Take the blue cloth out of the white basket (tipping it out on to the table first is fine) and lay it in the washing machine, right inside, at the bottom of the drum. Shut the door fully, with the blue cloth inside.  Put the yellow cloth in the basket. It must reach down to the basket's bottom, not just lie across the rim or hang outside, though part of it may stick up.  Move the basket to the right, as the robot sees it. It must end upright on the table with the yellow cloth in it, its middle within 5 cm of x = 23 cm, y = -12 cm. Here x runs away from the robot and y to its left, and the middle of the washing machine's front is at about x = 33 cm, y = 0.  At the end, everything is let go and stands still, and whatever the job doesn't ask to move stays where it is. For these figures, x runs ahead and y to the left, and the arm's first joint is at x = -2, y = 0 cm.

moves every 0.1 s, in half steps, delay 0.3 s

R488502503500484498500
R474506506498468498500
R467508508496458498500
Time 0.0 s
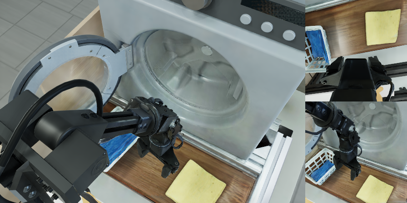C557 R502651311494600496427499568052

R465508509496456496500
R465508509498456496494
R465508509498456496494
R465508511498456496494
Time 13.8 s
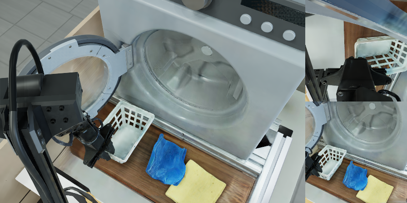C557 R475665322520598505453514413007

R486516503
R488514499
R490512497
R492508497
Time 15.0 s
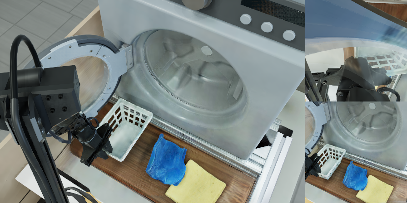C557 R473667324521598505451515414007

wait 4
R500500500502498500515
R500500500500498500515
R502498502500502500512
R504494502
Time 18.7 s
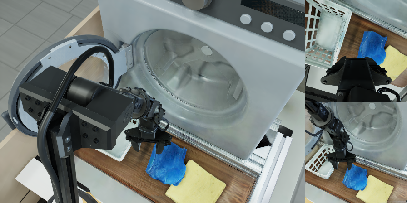C557 R499662324500600500401500515037

R516506503500518498500
R516506503500516500500
R518506503502516500500
R514506499500512500500
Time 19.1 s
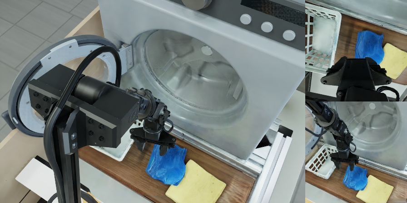C557 R501663324500600500403500525037

R508502499500506500500
R504502500
R504500500
R504500502
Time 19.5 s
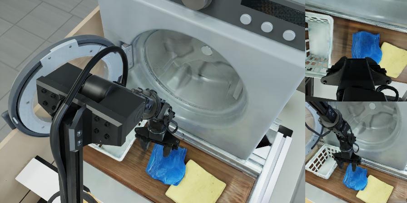C557 R503664324500600500405500532037

R504500502
hold
hold
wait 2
R500530500500502498507
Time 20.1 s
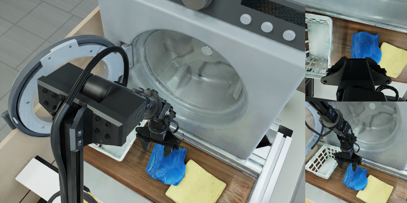C557 R503664324500600500406500533037

R500552500502502498507
R496546496
R496534496
R498532498
R496534498
R496530498
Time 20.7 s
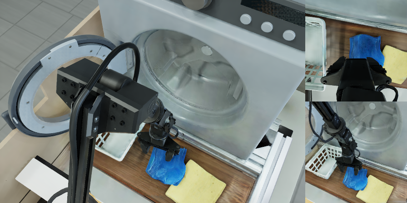C557 R504671325501600501406501535044

R498522500
R498510500500498500460
R498504502500498500460
R498502500498498502470
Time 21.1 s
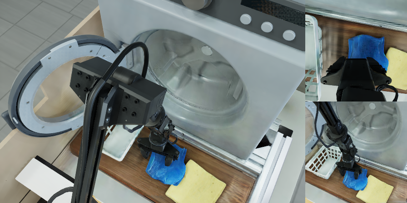C557 R504677324501600501407501535044

R492508497496496502483
R489512493494498502485
R489512493494496504486
R487512493496496504486
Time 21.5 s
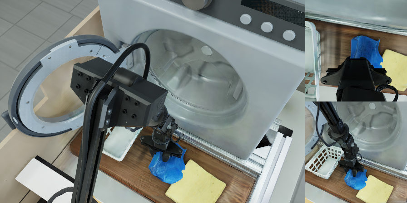C557 R506676326503600504407501537015

R487506493494496502490
R489502493494496502490
R489498493496494502490
R490494495496494502490
